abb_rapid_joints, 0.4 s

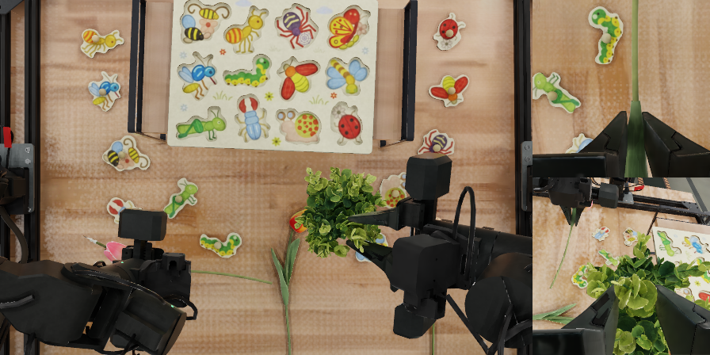R joints 20 73 73 -39 22 3, -51 -91 312, 15 80 -58, 98 -4 20, 24. L joints -26 90 66 -57 -3 -21, -124 177 127, -1 -19 -98, -100 8 0, 10. Camera 3 5 871, 1 1 -100, 0 -100 -1
T_ROB_R: MoveAbsJ [19.7,73.4,73.5,-39.1,22.5,3.4], vmax, fine, tool0;
T_ROB_R: g_MoveTo 23.9;
T_ROB_L: MoveAbsJ [-26.0,90.5,66.3,-56.5,-3.5,-20.9], vmax, fine, tool0;
T_ROB_L: g_MoveTo 10.0;

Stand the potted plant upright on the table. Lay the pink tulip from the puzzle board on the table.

T_ROB_R: MoveAbsJ [36.2,72.0,63.7,-29.5,19.9,1.5], vmax, fine, tool0;
T_ROB_R: g_MoveTo 0.0;
T_ROB_L: MoveAbsJ [-40.2,89.6,49.4,-41.0,-4.9,-33.1], vmax, fine, tool0;
T_ROB_L: g_MoveTo 0.0;
